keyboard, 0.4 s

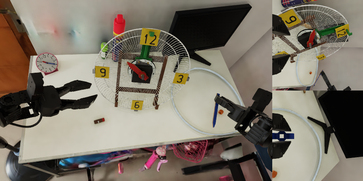R 491 715 368, -8 65 76, 96 25 -11, 23. L -74 614 311, 80 36 47, 51 0 -86, 45. Camera 893, 13 87 47, 99 -14 0

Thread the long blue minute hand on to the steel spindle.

R> a41 r19 s3 i8 q8 l2 x23
